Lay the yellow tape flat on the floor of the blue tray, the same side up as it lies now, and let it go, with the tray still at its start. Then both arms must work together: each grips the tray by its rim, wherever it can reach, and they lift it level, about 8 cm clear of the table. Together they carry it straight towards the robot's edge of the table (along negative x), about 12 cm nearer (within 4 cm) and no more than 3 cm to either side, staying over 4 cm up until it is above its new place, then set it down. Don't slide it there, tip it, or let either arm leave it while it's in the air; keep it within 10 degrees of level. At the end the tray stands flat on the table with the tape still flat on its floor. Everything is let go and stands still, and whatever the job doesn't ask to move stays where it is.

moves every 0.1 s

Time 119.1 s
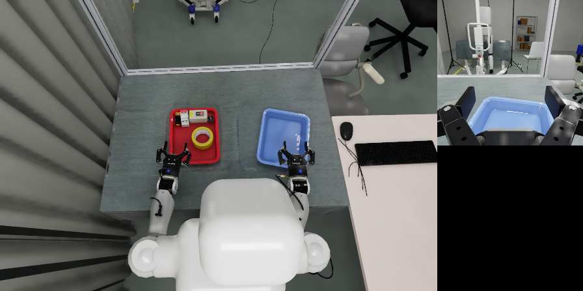C569 R585754357504499600600497496088e569753239 L456762360511498599401507512089e441754243

L503505504496501501460
L507511509492502503460
L514520519484505506469
L519528526477507508489
L522529532474509510500
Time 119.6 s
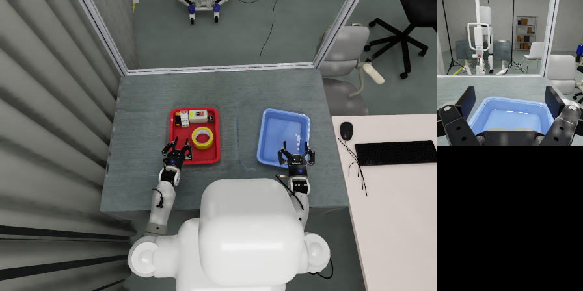C569 R585754357504499600600497496088e569753239 L462775367518530594402502518047e441752253

L524532535471510511500
L523527535473509510500
L523523534476508509500
L517515526483505506500
L512506519490503504500
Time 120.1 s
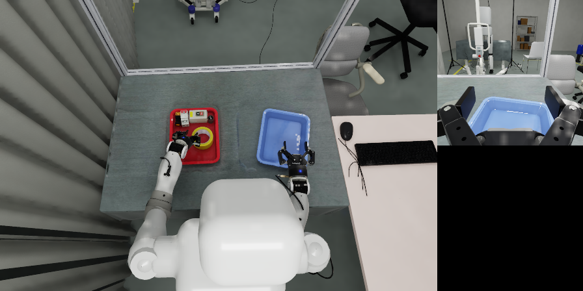C569 R585754357504499600600497496088e569753239 L470789380521568570405499530047e445745279

L507503509495502502500
L504498504
hold
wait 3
L502505500
L502510501
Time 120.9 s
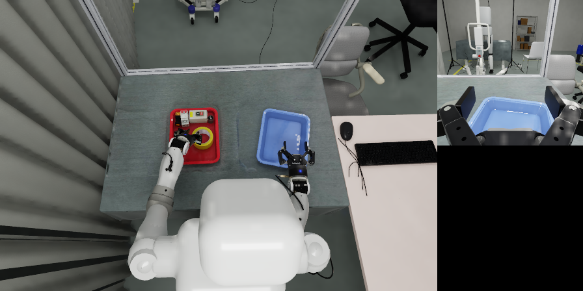C569 R585754357504499600600497496088e569753239 L472792383521572566405499532047e447742284

L502516503
L502520505
L502517504
L501512504
L501505503501500500460
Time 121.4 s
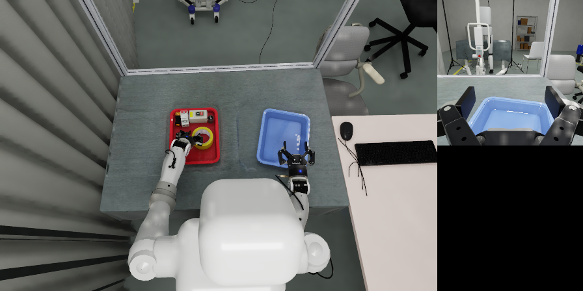C569 R585754357504499600600497496088e569753239 L473800384521572567405499532040e449740288

L501501501500500500460
L500500500500500500467
L499500500500500500478
L499500500500500500478
L499500500500500500478
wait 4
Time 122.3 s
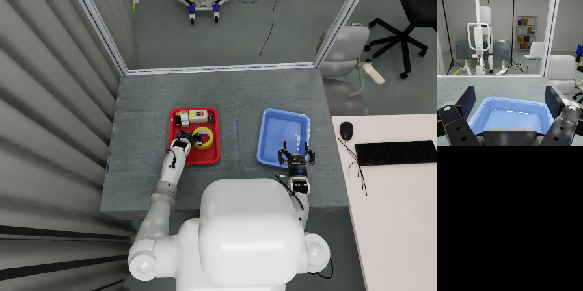C569 R585754357504499600600497496088e569753240 L473800384522571567405499532023e449740288

R495502501498499500460 L499495500
R489503503497497499460 L500490500
R476506506493494498465 L502479501
R467508508490491497484e514499504 L502472500
R456509511488488497494e517498509 L512471496501504500490
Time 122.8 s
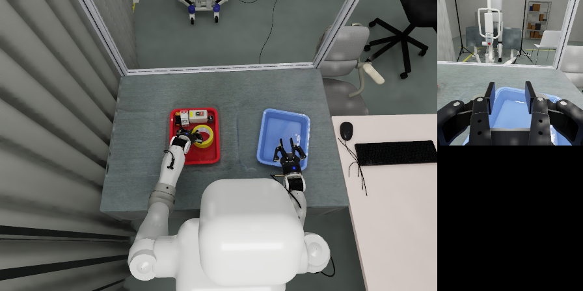C569 R574758359494512599600495507042e571753242 L474791384522572566406499533023e448741286

R450513512485486495500 L523474491501508500490
R442513514483485495500 L537484486501512499490
R438514515482484495500 L545492482501515499490
R436513516482484495500 L547497480500515499490e503501499
R436513517482484495500e498494548 L545498482500514499490e503499502
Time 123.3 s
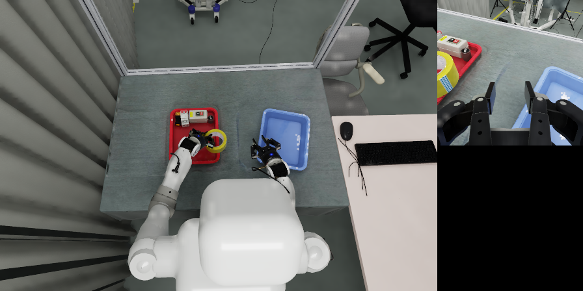C569 R543768364471547583593493537041e570752256 L493786376537572559415499553023e449743284

R439511516483484496500e498490550 L532498488500511501490
R447510515484485495500 L525497492501508500490
R454507514487488497500 L514497497501504499490
R459505512490490498500 L506498500
R472504508493493498500e497488527 L502498501
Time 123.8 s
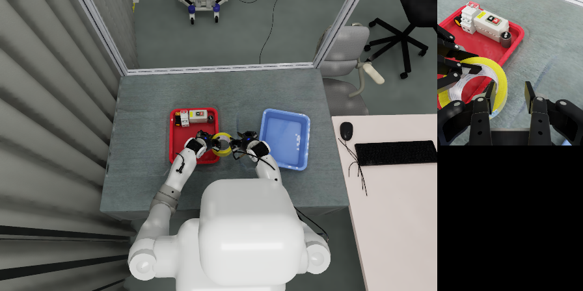C569 R519774369459568560582499557041e564747277 L501786373542572556421499561023e450742284

R481500505496495499500e504490520 L502498501
R495500503498498499500 L502498500e495497503
R499500502 L502497501e495497503
L500498502
hold
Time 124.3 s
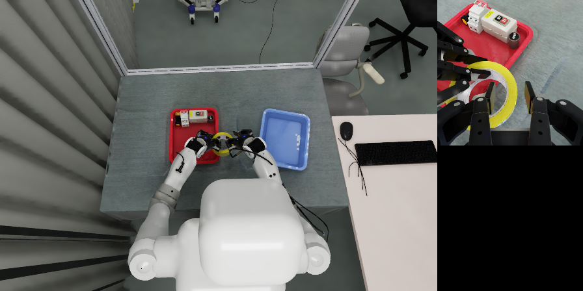C569 R516774370457570557580500560041e565745281 L501785373542571556421499561023e449742285

hold
hold
hold
hold
hold
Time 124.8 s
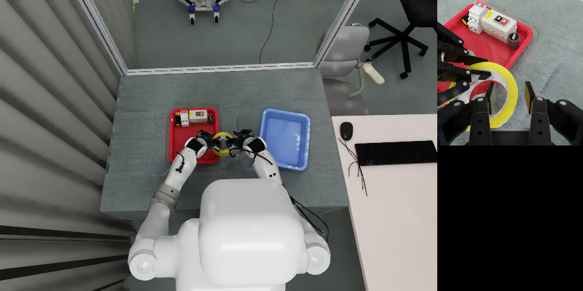C569 R516774371457570557580500560041e565745281 L501785373542571556421499561023e449742285

R499505501
R497511503
R496518504
R495522504
R496519502e505496506
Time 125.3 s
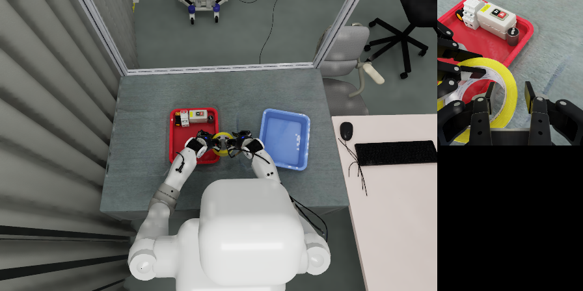C569 R515782372457570557580501559041e564744282 L501785373542571556421499561023e449742285

R496513501e507496506
R501506502500500498460
R500502500500500499460
R500500500500500500473
R499500499500499500478
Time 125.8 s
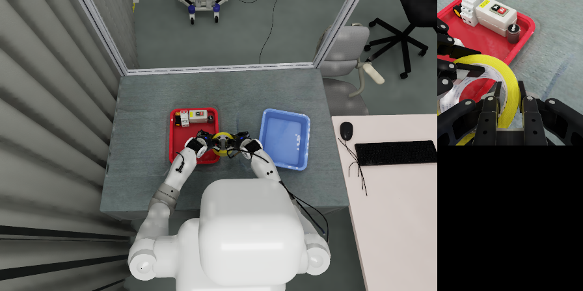C569 R515784373458571557581500559023e565743284 L501785373542571556421499561023e449742285

R499500499500499500478
R499500499500499500478
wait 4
L500500500500500500516
L500500500500500500516
L499500500500500500514
hold
hold
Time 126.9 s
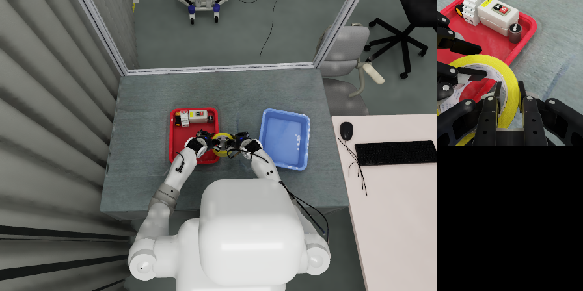C569 R515784372458571557580500560023e566743284 L501785373542571556421499561038e449742285

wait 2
L499494498
L498487496
L496480495
L494477494
R507500500500502500490 L496483495
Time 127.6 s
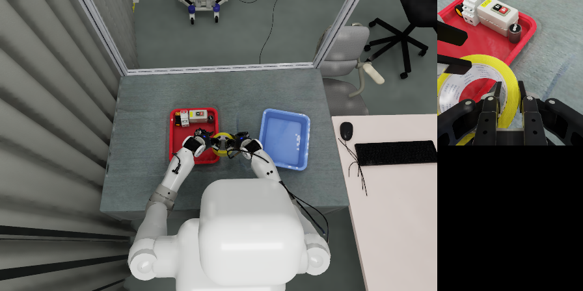C569 R515784373458570557580500560023e567743284 L500776371543571556421499561038e446742284

R513500500e514499499 L498491496501500501500
R527502498500505500490e522500495 L502497496503503503500
R537501499500506499490 L505500495505506504500e492498501
R548502496500508499490 L509501492507510505494e490498500
R556501496500510499490 L509500492509512507494
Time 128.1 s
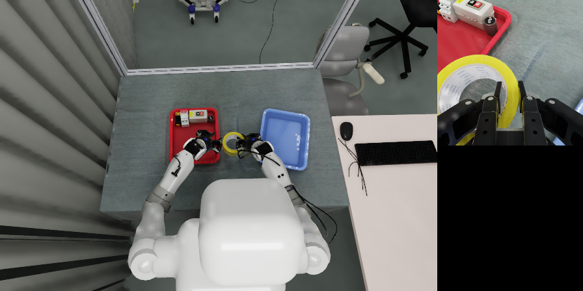C569 R532784372464570562586500551023e576744280 L502775368544569558429488569035e443742283

R564503495499511499490 L512500491511514508500
R568502495499512500490 L514501489513516509500
R572502494499513499490 L515501488514518510500
R573502494499513499490 L516500487515519511500
R571501495500512499490 L516499487515519511500
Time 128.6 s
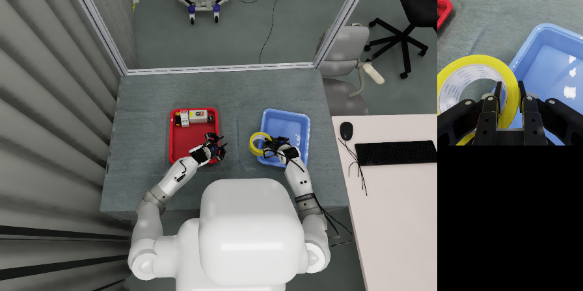C569 R563784371477571567595501532023e589743272 L509775363550563559454461580033e439741283

R569501495500512499490 L516500486515519511500
R562504494499511499490 L516500487515518511500
R557507495499510499490 L516500487514518511500
R546512496499507500490 L514500489513516509500
R539515497499506500490e503498500 L512500491512514508500
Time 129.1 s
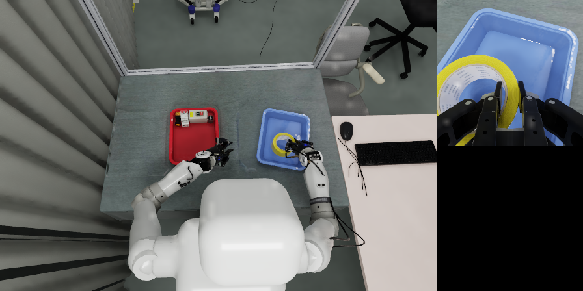C569 R593787370490571569599500515023e599740268 L517775357557558558490435575033e436739285

R526516498500505500490e498501502 L510500491510512507500
R514516500 L509499493508510506500
R504513500 L506500495505507504500
R501508500 L504500497503505502500
R498503501 L501500499502502501500
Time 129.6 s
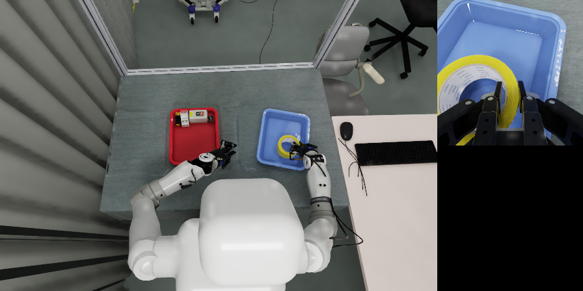C569 R601794369493571570600500510023e598740269 L521775354562556555508426566033e435737288

hold
hold
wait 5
R500503500
R500506500
R500507500
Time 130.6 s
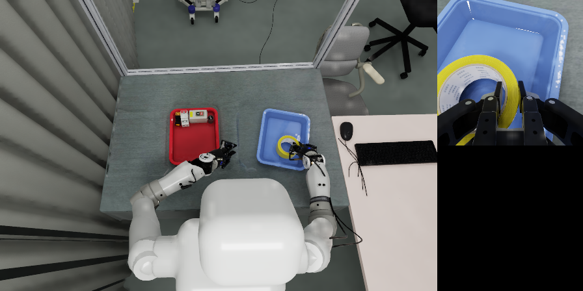C569 R601796369493571570599500510023e597740270 L521775354561556556509425566033e435736288

R500506500
R500504500
R500505500
R500506501
R499507500
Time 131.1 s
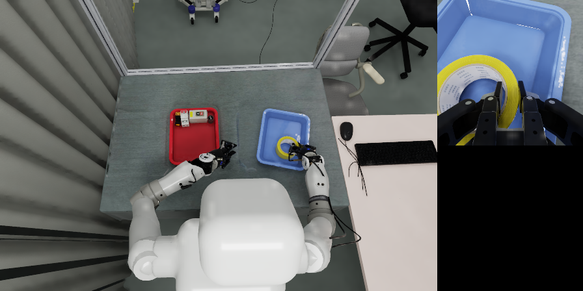C569 R601798369493571570599500510023e596740271 L521775354561556556509425566033e435736288

R499506500
R500500500
R500500500500500500490
hold
hold
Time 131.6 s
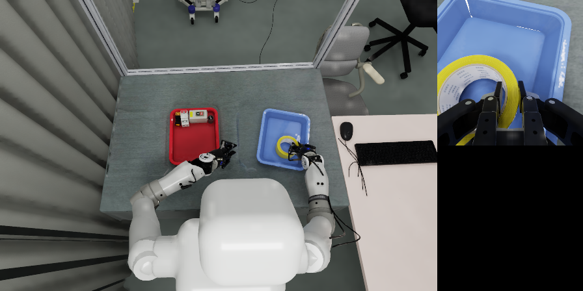C569 R601798370493570571599500510023e596740271 L521775354561556556509425566033e435736288

hold
hold
R500501499500500500520
R500501499500500500520
R500501499500500500517
hold
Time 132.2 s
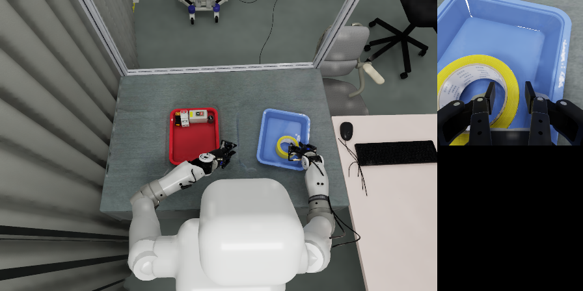C569 R601798370493570571599500510042e596740271 L521775354561556556509425566033e435736288

hold
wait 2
R500493500 L505501496504505503500
R500486499 L509502493508510506500
R504478497500501501500 L516504488514518510500
R506474496501502502500 L520507485518523513500
